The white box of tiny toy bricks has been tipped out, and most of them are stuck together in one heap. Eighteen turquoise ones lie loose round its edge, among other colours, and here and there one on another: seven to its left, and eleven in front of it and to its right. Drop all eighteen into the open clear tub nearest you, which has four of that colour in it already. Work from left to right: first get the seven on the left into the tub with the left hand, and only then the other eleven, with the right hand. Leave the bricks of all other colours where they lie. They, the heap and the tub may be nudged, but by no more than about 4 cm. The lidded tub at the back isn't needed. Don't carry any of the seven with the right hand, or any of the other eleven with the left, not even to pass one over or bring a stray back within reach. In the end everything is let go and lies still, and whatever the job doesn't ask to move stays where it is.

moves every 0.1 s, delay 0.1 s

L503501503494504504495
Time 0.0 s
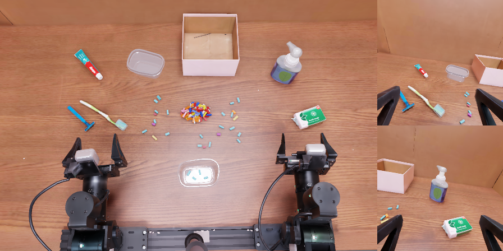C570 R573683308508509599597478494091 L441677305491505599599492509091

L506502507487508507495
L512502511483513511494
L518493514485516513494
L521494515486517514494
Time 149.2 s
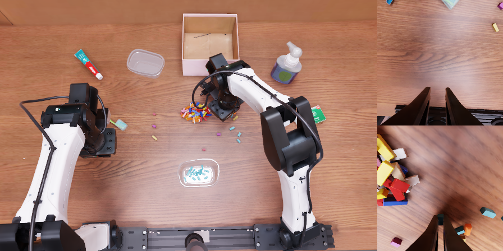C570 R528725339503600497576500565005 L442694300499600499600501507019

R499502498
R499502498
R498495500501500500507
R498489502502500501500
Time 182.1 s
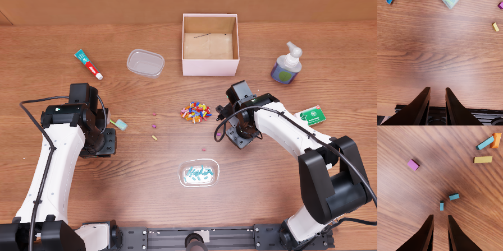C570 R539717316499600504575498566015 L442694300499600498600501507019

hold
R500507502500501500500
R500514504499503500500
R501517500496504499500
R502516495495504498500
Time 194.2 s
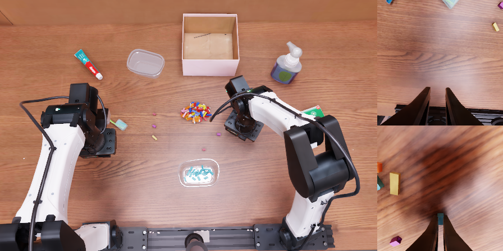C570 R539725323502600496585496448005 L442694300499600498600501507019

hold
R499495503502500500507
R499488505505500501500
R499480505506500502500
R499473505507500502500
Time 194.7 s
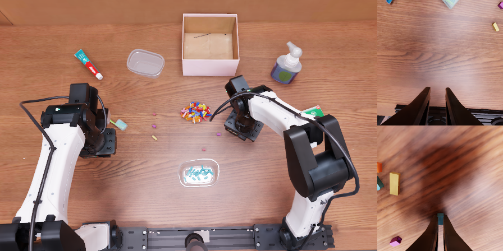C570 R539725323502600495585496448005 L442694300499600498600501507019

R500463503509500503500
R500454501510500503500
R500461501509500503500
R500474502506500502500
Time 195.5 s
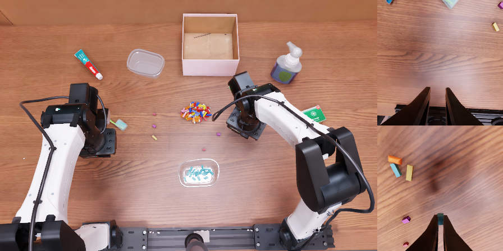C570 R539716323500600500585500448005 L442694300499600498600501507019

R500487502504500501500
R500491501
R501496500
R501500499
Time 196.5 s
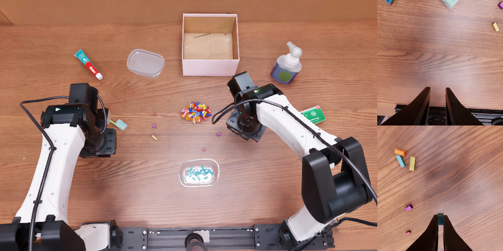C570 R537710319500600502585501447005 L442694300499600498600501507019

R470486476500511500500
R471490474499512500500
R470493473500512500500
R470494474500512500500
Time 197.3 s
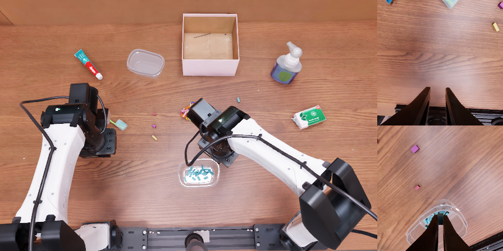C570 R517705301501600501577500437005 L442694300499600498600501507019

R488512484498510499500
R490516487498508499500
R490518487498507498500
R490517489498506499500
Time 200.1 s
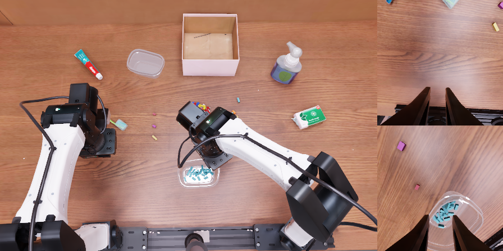C570 R514707302503600497555496417027 L442694300499600498600501507019

R516491541501505501500
R516492542501504501500
R517494541501504501500
R517496541501504501500
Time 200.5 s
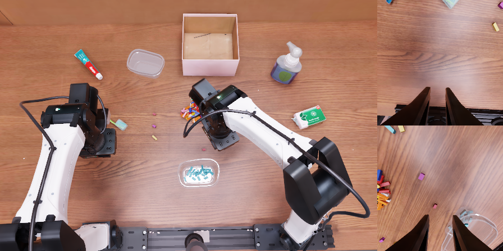C570 R520706315503600497547496412027 L442694300499600498600501507019

R517498541501504501500
R517498541501504500500
R517500540501504500500
R518501541501505500500
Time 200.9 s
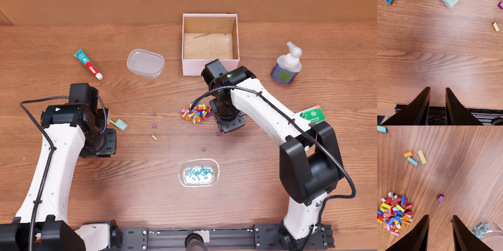C570 R525707328502600496540496408027 L442694300499600498600501507019

R518502540501505500500
R519504540501505500500
R518506539502505500500
R518506536502504500500
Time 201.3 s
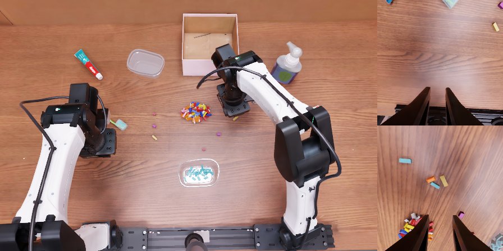C570 R531710340502600496532496405027 L442694300499600498600501507019

R514503526501502500500
R512503522502502500500
R510503519502502501500
R510505519503502501500
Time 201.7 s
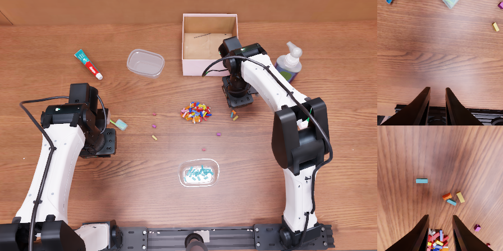C570 R534714347502600496527496404027 L442694300499600498600501507019

R509504518503502501500
R507503517503501501500
R506501516503501501500
R506500516503501501500
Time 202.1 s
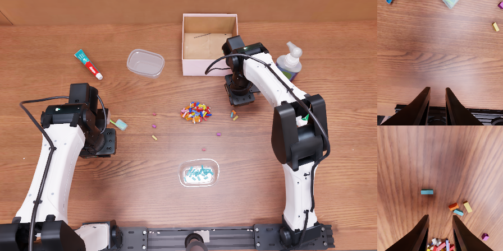C570 R536717350501600496524496403027 L442694300499600498600501507019

R506500516503501501500
R506500516503501501500
R506500514503501501500
R505498512503501501500
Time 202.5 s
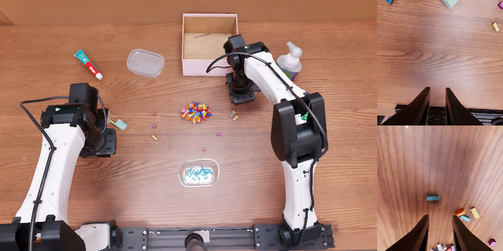C570 R537719353501600497523497403027 L442694300499600498600501507019

R504496510
R503496509
R503496508
R503496508
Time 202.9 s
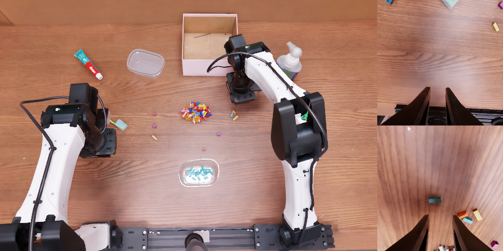C570 R538719353501600498522498403027 L442694300499600498600501507019

R503496507
R502497505
R501499502
hold
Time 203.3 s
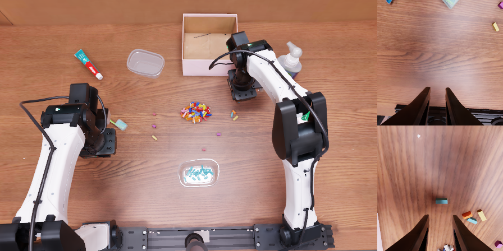C570 R539718355500600500521500402027 L442694300499600498600501507019

hold
hold
R503507500
R506512502499500499500
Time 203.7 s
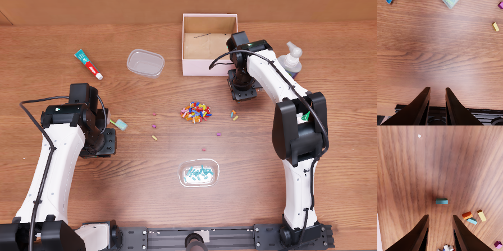C570 R539718356500600500522500402027 L442694300499600498600501507019

R507516498497500499500
R506518495495499498500
R503515495496499499500
R502513495496499499500
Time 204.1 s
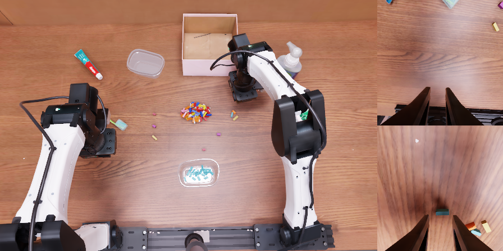C570 R540722356501600498522498403027 L442694300499600498600501507019

R501510495497500499500
R501508496
R501505497498500499495
R501504497498500499495
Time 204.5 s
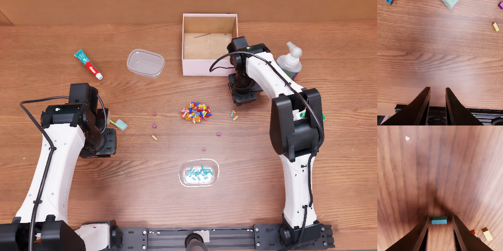C570 R540725355501600495523495403026 L442694300499600498600501507019

R501504497498500499494
R501504497499500499494
R501504497499500499494
R501504495498500499494
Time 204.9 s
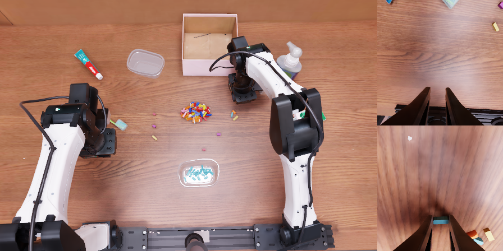C570 R540725355501600496523495403017 L442694300499600498600501507019

R501504495498500499494
R501504496499500499495
R501504497
R501504495
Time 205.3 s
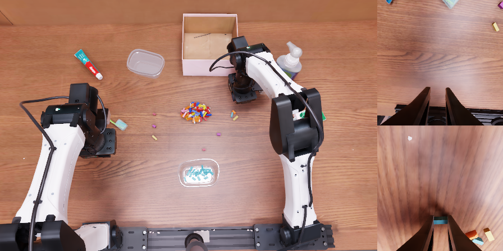C570 R540725355501600496523495403015 L442694300499600498600501507019

R501498497500500500507
R501491499501500500500
R501483499503500500500
R500476500504500501500
R501465499505500501500
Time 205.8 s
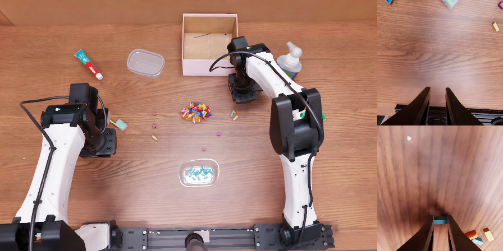C570 R540725355501600495523495403015 L442694300499600498600501507019

R501455499506500501500
R499456503508500502500
R498460508509500502500
R498468507508500502500
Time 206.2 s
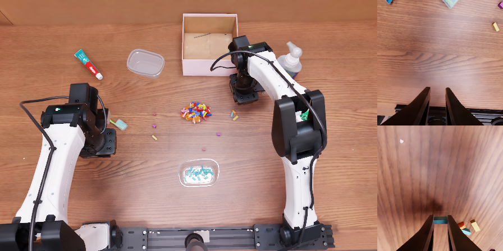C570 R541721353502600494523494403015 L442694300499600498600501507019

R499474506507500502500
R498474506507500502500
R498473507507500502500
R498475508507500502500
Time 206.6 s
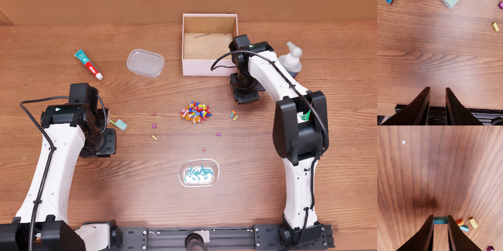C570 R541719353501600496523495403015 L442694300499600498600501507019

R498483506505500501500
R499492504
R500498502
R500499502
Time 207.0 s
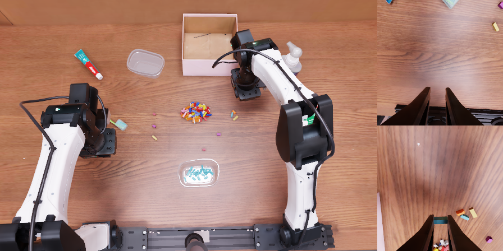C570 R540714354500600500523500403015 L442694300499600498600501507019

R500499502
R500499502
R500499502
R500499502
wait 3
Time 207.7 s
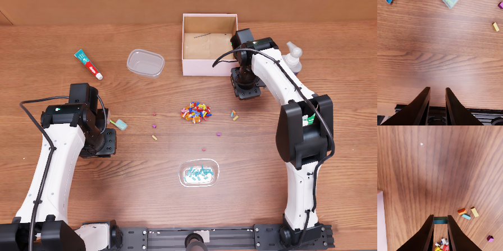C570 R540713355500600501523501403015 L442694300499600498600501507019

hold
R494495487499492499500
R488489475499485499500
R490489476499486499500
R485489470499484499500
R485493464498484499500
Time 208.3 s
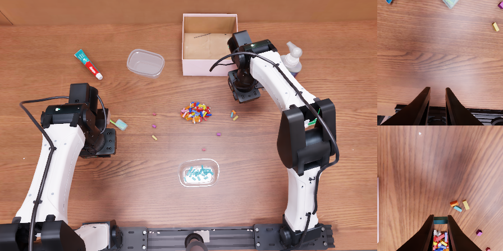C570 R538710350500600502533502405015 L442694300499600498600501507019

R483494457497482498500
R480494456498481499500
R480494457499481499500
R481496457499482499500
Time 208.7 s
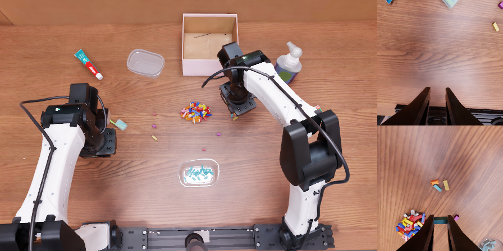C570 R532706337501600500549499413015 L442694300499600498600501507019

R482499458499482499500
R482501458499482499500
R483502458499482499500
R482503457498482499500
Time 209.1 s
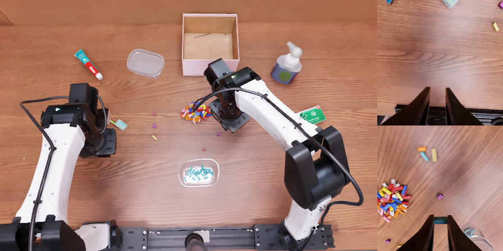C570 R525704324501600500564499424015 L442694300499600498600501507019

R483505457498482498500
R483506457498483498500
R483509457499483499500
R484510459499483499500
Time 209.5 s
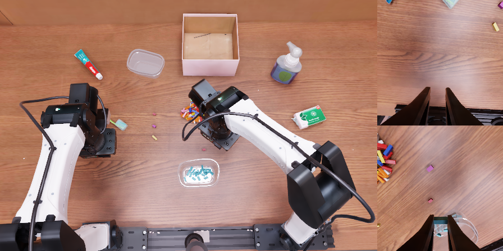C570 R518704311502600499578498437015 L442694300499600498600501507019

R486511461498484499500
R492510471498489498500
R495513476499490499500
R496516480499491499500
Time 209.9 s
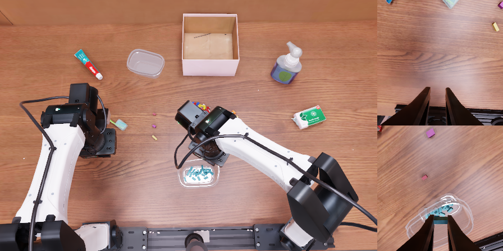C570 R512706300502600499587498450015 L442694300499600498600501507019

R497517480498491498500
R498515482498492498500
R499514484498494498500
R501514486498494498500
